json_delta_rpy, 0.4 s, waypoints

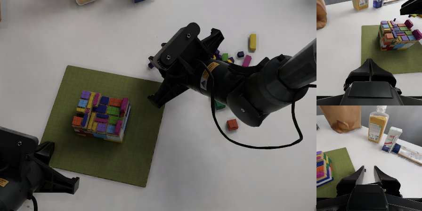R 373 -94 43, 74 40 -54, 53 -85 10, 26. L 271 133 13, 62 -40 -68, -54 -84 0, 0. Camera 8 -3 688, 39 -9 -92, -27 -96 -2

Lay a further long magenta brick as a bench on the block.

{"right": {"position": {"x": -22.7, "y": -91.9, "z": 16.7}, "rotation": {"roll": -23.3, "pitch": 19.0, "yaw": -0.2}, "grip": 0.28}, "left": {"position": {"x": -3.6, "y": 1.8, "z": -4.5}, "rotation": {"roll": 0.8, "pitch": 1.6, "yaw": 0.1}}}
